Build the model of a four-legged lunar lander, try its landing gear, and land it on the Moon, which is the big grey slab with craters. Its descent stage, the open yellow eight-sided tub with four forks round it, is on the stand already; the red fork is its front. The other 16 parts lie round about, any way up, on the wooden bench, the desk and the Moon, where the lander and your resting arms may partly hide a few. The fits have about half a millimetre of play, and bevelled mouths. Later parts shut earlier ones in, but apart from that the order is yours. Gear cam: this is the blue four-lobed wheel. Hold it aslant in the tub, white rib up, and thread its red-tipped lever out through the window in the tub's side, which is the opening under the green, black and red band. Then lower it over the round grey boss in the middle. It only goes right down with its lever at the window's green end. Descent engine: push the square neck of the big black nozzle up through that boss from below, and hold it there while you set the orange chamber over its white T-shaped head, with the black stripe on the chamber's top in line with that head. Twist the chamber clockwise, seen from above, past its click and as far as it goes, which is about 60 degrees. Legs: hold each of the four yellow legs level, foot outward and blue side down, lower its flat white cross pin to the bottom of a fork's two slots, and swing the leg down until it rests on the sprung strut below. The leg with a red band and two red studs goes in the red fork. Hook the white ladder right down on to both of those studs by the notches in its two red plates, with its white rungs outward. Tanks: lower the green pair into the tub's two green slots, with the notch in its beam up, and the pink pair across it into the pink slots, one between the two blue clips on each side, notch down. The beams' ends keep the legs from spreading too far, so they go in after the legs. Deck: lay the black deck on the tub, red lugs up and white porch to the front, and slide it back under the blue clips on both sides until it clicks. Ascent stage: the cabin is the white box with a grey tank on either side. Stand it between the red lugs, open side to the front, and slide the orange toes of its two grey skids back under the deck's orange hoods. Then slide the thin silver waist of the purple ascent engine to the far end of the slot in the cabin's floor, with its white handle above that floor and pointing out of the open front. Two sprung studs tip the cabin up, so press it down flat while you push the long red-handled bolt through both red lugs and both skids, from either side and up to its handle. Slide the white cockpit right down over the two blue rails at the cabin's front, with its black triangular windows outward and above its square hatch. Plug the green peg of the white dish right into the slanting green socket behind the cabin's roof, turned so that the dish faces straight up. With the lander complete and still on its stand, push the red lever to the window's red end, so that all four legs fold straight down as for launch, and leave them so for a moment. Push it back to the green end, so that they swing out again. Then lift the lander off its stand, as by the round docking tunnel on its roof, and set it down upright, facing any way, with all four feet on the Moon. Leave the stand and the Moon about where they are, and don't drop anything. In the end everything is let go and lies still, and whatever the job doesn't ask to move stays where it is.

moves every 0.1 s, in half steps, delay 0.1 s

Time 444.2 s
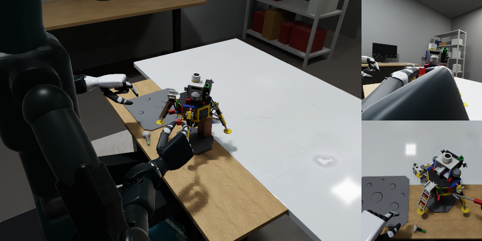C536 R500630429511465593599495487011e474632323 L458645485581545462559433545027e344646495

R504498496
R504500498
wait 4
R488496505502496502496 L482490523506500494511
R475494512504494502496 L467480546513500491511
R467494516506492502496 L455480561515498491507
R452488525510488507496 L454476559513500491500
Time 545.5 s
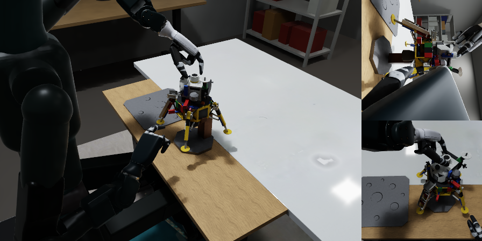C536 R488642433541504591504400503027e418658346 L513613471533574441587502550048e435535510

L502506498
L504498500
hold
hold
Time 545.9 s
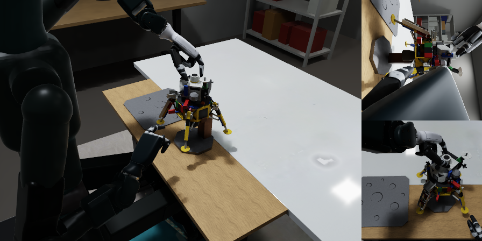C536 R488642433541504591504400503027e418658346 L513614470532574441587502550048e437534507

L502498500500500498460
L502500500500500498460
L500500500500500500479
L500500500500500500479
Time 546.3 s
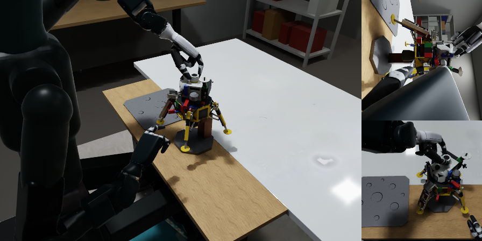C536 R488642433541504591504400503027e418658346 L514614470533574441587502550027e437534507

L500500498500500500479
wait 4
L500486500
L500472500
L502446500
L504422500
